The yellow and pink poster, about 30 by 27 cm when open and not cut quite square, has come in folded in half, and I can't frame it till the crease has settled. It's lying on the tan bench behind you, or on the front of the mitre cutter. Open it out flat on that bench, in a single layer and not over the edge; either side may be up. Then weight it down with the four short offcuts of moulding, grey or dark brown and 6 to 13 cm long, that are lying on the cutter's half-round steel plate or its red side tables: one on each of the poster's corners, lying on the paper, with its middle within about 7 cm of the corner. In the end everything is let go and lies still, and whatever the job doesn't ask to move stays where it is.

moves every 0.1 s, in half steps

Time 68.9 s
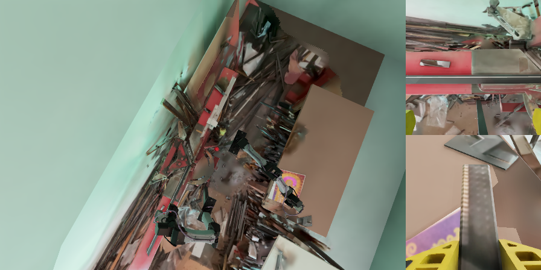C585 R694878136555560442428499430028 L438797145459590517541502591094

R549504511491496491490
R526486490491500491490
R511478482491502491490
R506478480491504491490
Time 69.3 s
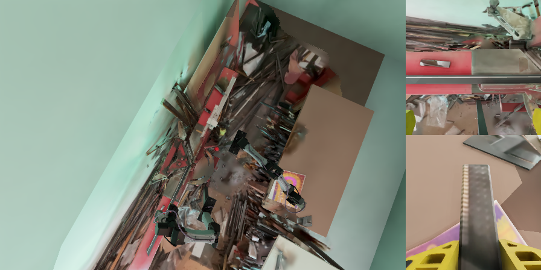C585 R699879139558558443430499428028 L438797145459590517541502591094

R502484481494504492490
R501486484495504494490
R501488484496502495490
R500490487496502495490
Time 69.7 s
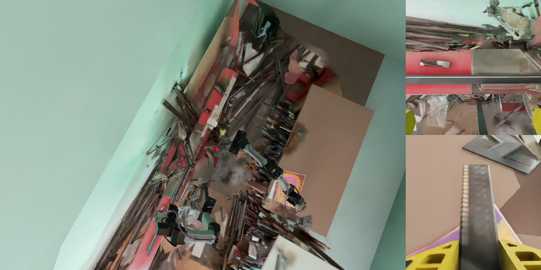C585 R700878138558557441430499429028 L438797145459590517541502591094

R501492488
R497498493
R495500494
R496502495
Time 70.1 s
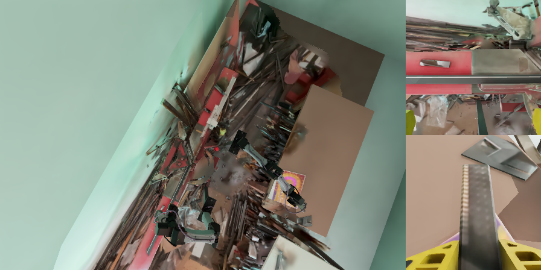C585 R700877137559555440429499429028 L438797145459590517541502591094

R497502497
hold
hold
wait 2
R500514504500508500490
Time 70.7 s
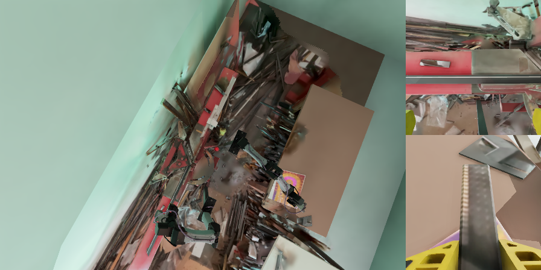C585 R699877136558555440429499430028 L438797145459590517541502591094

R498528505500516500490
R498530505500516500490
R494542507503516501490
R500544513503514503490
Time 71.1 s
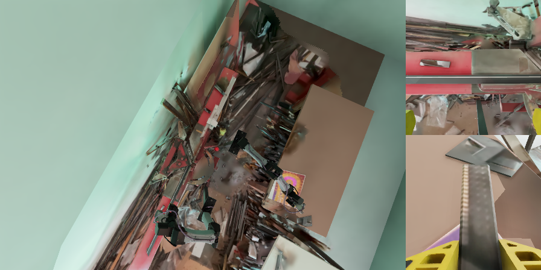C585 R697879134553554435423499436028 L438797145459590517541502591094

R503542516503514503490
R503538516502512504490
R506524513501510502490
R506514508500506500490
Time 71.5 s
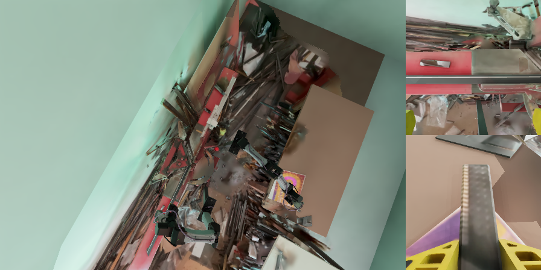C585 R697886136548556433419499441028 L438797145459590517541502591094

R507510506
R507510506
R508508507
R508506507
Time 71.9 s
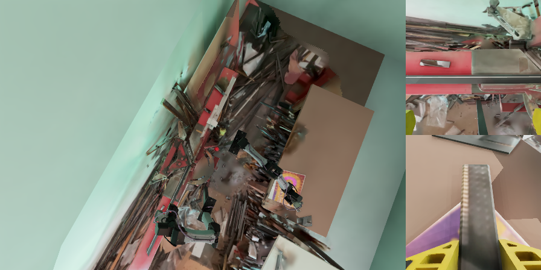C585 R696887136548556432419499442028 L438797145459590517541502591094

R508502507
R510500507
R508500507
R508500507
R509502509
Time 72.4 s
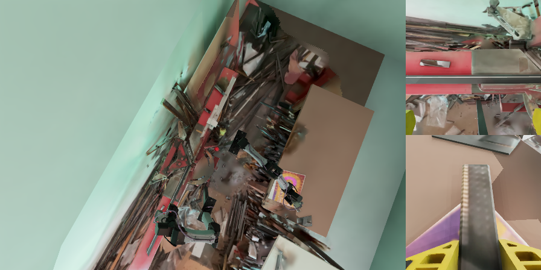C585 R697887136548555432419499442028 L438797145459590517541502591094

R506502508
R505502506
hold
R497502499
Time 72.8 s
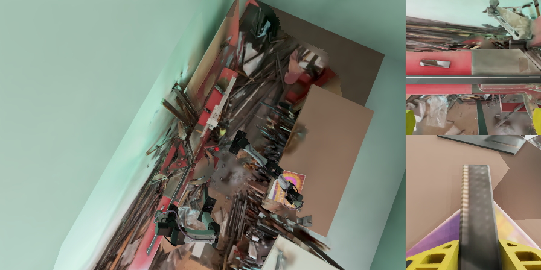C585 R698887137548555432419499441028 L438797145459590517541502591094

R497502497
R497502499
R497502499
R497502499
R497502499
R497502499
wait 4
R497502499500500500522
R498502501500500500522
R498502501500500500519
hold
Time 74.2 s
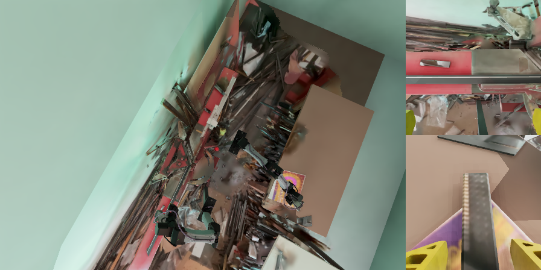C585 R698887137548555432419499441048 L438797145459590517541502591094

R498504501
R499504503
R496486506
R493468510
R488420517
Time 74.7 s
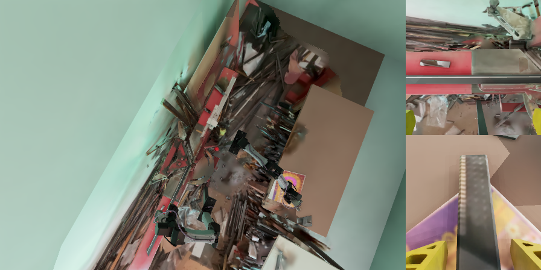C585 R696891139547558433419499442048 L438797145459590517541502591094

R490352516
R495356509494500496500
R507374497490500492500
R511420495492500493500
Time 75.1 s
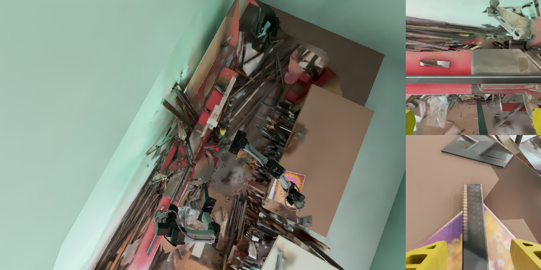C585 R695875139548555432418499442048 L438797145459590517541502591094

R503466503
R503480505
R503476505
R503472503
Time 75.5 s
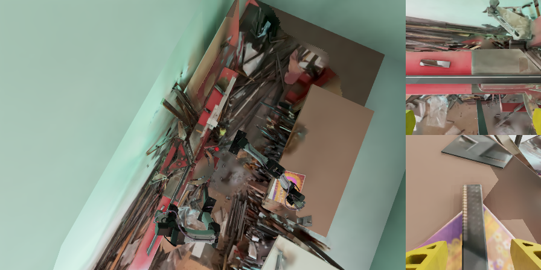C585 R694876140547556432418499442048 L438797145459590517541502591094

R505472502
R507470501
R506474499
R504484498
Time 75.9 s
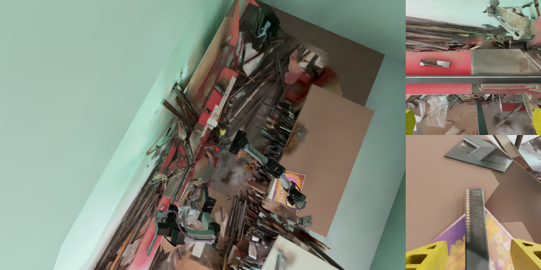C585 R695872140548555432419499442048 L438797145459590517541502591094

R501494497
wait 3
R495500494
R476492480500504500500
R449482462501508502500
R416468442502512504500
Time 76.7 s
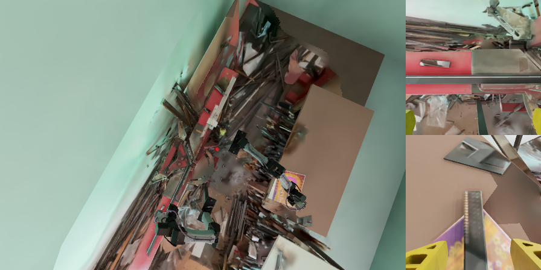C585 R693871139547555431418499443048 L438797145459590517541502591094

R369452417502518504500
R330442402503524505500
R299436398503526505500
R276434409503528507500
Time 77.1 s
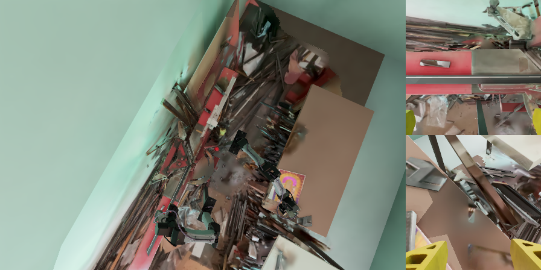C585 R666860122535556425410498457048 L438797145459590517541502591094

R255434426506528508500
R232434443509530509500
R211432465509534509500
R195432492510536508500
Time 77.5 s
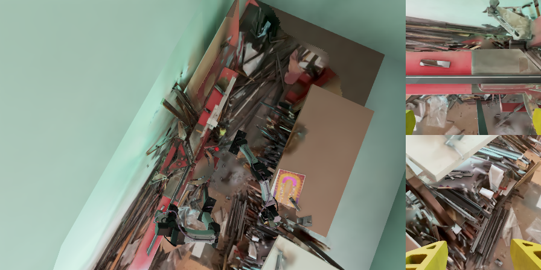C585 R620846111516558420402496478048 L438797145459590517541502591094

R296462510510522507500
R294464531510522507500
R279468560513524505500
R229468600518532505500
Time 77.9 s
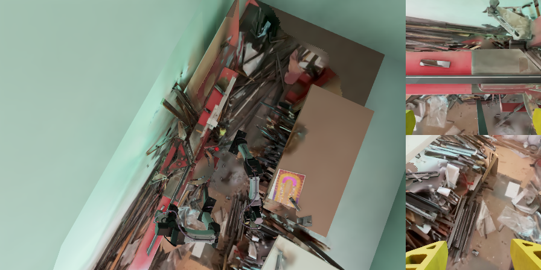C585 R582836116500561421400495496048 L438797145459590517541502591094

R286470576512526503500
R285462598510530502500
R304472629512528501500
R289486683519534498500
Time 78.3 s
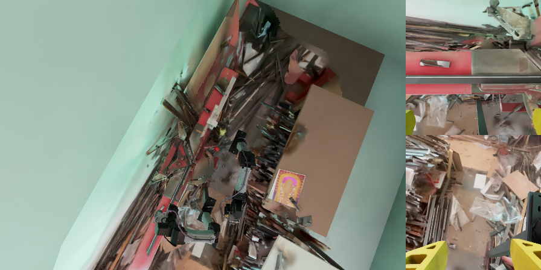C585 R542826133482563424402494518048 L438797145459590517541502591094

R339492642515528500500
R353488653511530499500
R381500671513528499500
R373516723517536494500
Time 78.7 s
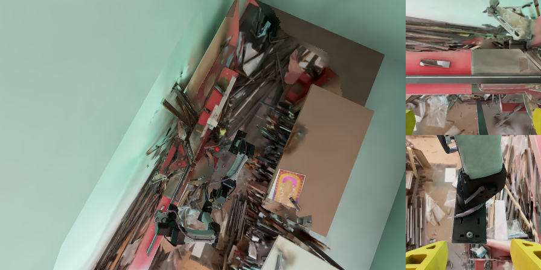C585 R514820161465565432409492540048 L438797145459590517541502591094

R373510752515544493500
R409510744512542492500
R453524728511536491500
R482538711512534488500
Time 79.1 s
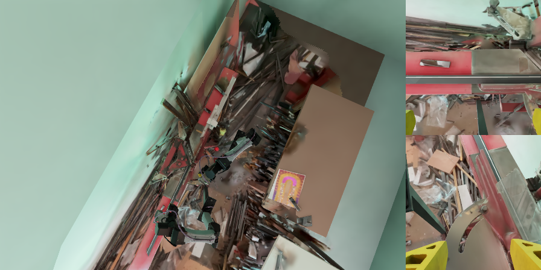C585 R496817203446566448425491566048 L438797145459590517541502591094

R506550695511532486500
R521552675509530485500
R536556655509528485500
R544558634506526484500
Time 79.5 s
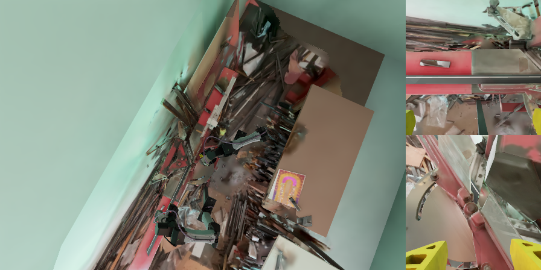C585 R498821235437568464443490582048 L438797145459590517541502591094

R548558614504524485500
R549558596502520486500
R546556576502518486500
R543552560500514487500
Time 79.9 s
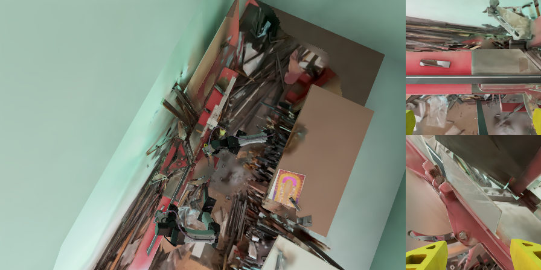C585 R504826252433570476457490590048 L438797145459590517541502591094

R537548542500510487500
R529542531499506487500
R522536514499500487500
R512530503499496489500
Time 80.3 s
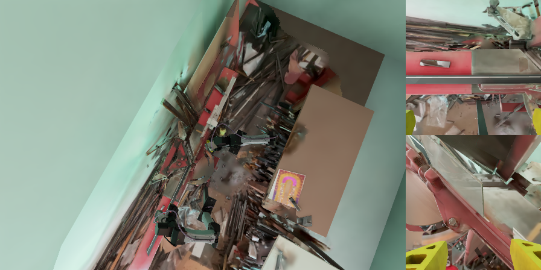C585 R508828258432571480463491593048 L438797145459590517541502591094

R509528496498494490500
R506526495498494490500
R506524495498494490500
R505522496498496492500
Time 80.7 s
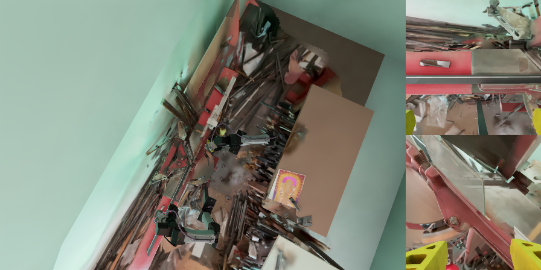C585 R508829258433571480462491592048 L438797145459590517541502591094

R505522497498496492500
R505520497498496492500
R504514498499498494500
R501506497
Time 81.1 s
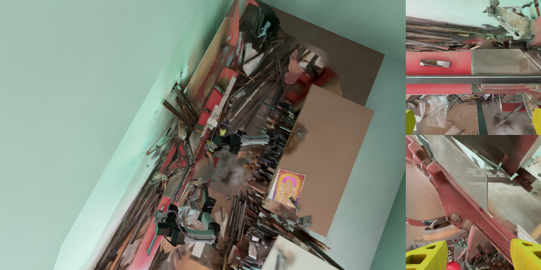C585 R509830258435573478461492592048 L438797145459590517541502591094

R501504497
hold
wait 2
R496500506
R488498517500506500500
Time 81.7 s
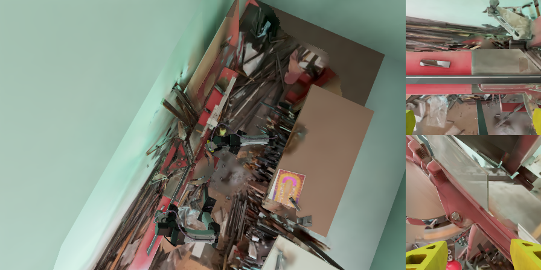C585 R509831258435573479461493592048 L438797145459590517541502591094

R474496534500514500500
R460492556500522500500
R445484580501528502500
R429472605501534506500
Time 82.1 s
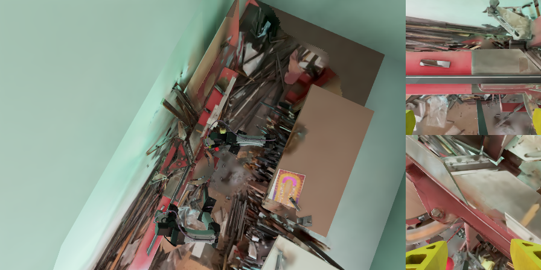C585 R505835268439578487474496596048 L438797145459590517541502591094

R422466628502538510500
R427474652503542512500
R437478674503546512500
R451486696505548511500
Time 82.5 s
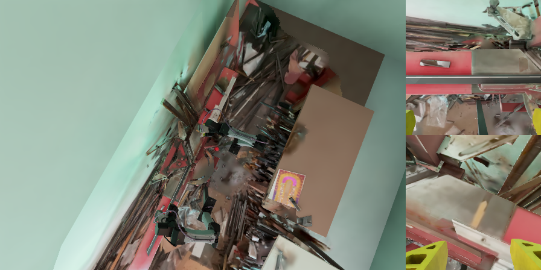C585 R498837293441580503502498600048 L438797145459590517541502591094

R470494714504550509500
R494504727507550510500
R521512732507550510500
R548520729506548508500
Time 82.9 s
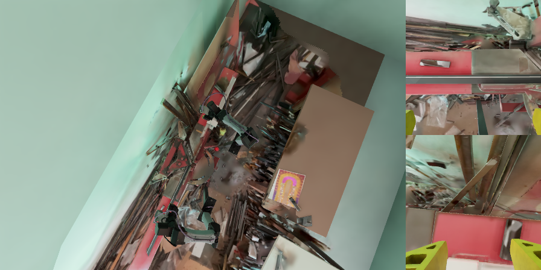C585 R501843330446582520534499594048 L438797145459590517541502591094

R570526721506546508500
R589530708508542507500
R603534686508540507500
R607534662510536507500
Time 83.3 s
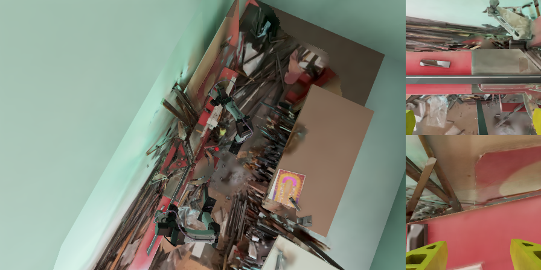C585 R520853361454582533559501581048 L438797145459590517541502591094

R603530638509530505500
R591522612509524505500
R570514589509516505500
R543504560509510505500
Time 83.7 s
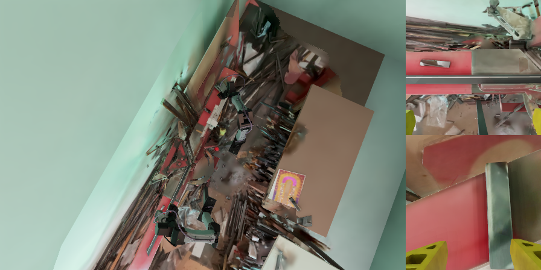C585 R536860376459582539571502570048 L438797145459590517541502591094

R515494537509502505500
R498486525509498505500
R492486521508496503500
R492488521508498503500
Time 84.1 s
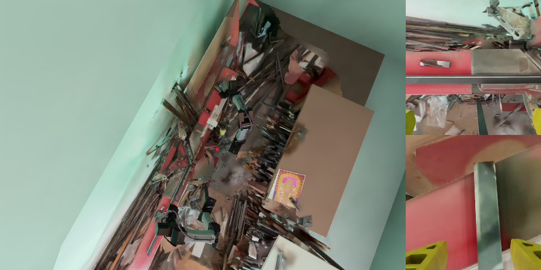C585 R538860378459582541572501569048 L438797145459590517541502591094

R494488520508498503500
R493488519507498501500
R494490516
R496494511
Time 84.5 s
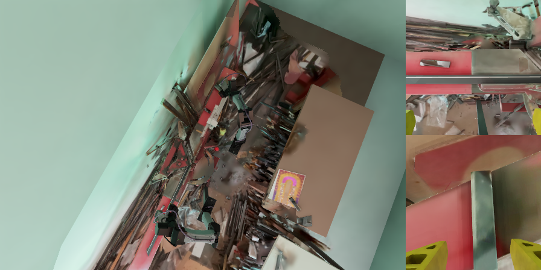C585 R537859380458580543572500570048 L438797145459590517541502591094

R500498504
hold
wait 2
R492520512
R488534521
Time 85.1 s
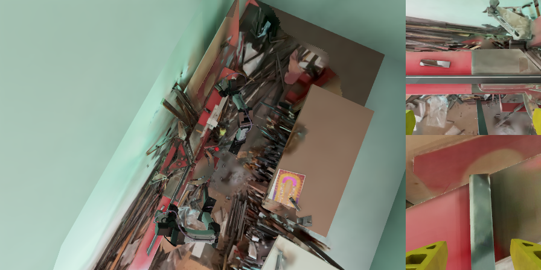C585 R537860381458580543571500570048 L438797145459590517541502591094

R487538524
R490536518
R491526515
R491520515
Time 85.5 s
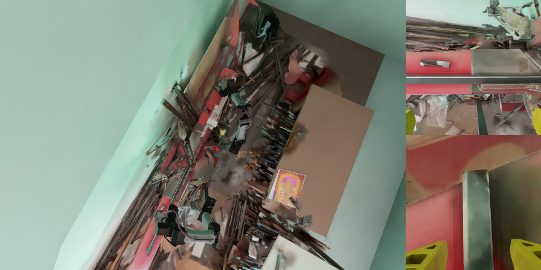C585 R536867383458581542571500570048 L438797145459590517541502591094

R490518511
R491516509
R492514506
R494516505
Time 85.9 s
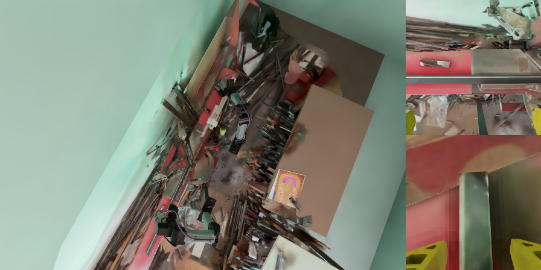C585 R535869385458580543571500571048 L438797145459590517541502591094

R496518502
R496518500
R497514497
R498510496
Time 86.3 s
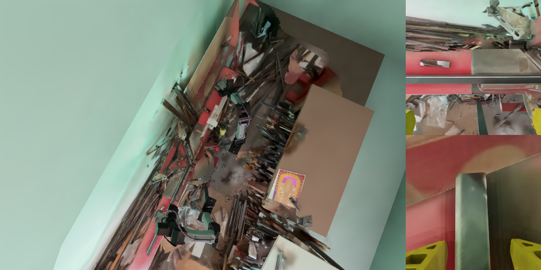C585 R535871386458580543571499571048 L438797145459590517541502591094

R497508495
R497510493
R498510492
R498510492
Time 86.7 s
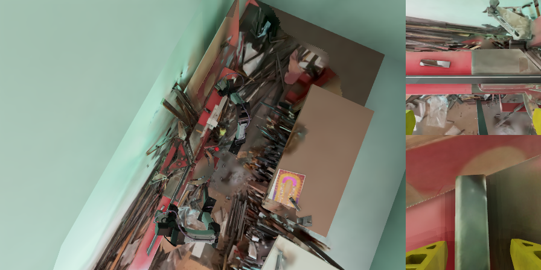C585 R535871386458579544571499571048 L438797145459590517541502591094

R498510492
R500510491
R503510492
R504508494
